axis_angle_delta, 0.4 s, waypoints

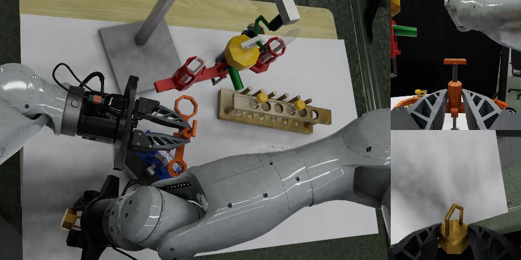R 200 92 82, 9 33 -94, -93 37 3, 34. L 312 -65 232, -24 -97 8, -97 24 0, 16. Camera 149 203 924, 22 -38 -90, -10 -93 37

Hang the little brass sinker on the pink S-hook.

right position: -3.3 -9.1 1.3; rotation: -0.19 0.61 -0.77 28.0; gripper: 0.0
left position: 0.0 0.0 0.0; rotation: -0.61 0.43 0.67 0.1; gripper: 0.0
